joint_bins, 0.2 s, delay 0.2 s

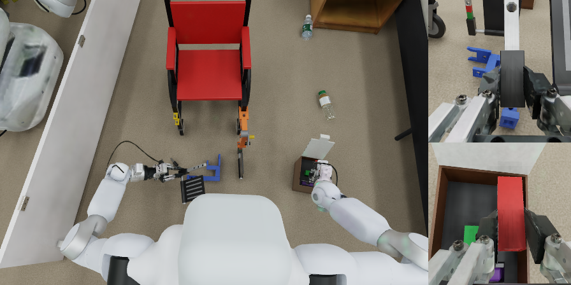R joints -42 20 -35 98 83 -8 36, 423 -443 143, 57 -20 -79, -11 -98 16, 24. L joints 52 -49 -3 -62 -24 -29 67, 371 175 149, 18 -92 -36, -98 -19 -1, 22. Camera 45 21 1440, 35 2 -94, 6 -100 0

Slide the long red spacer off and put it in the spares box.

127 135 126 119 124 132 125 0 128 128 128 128 128 128 128 0
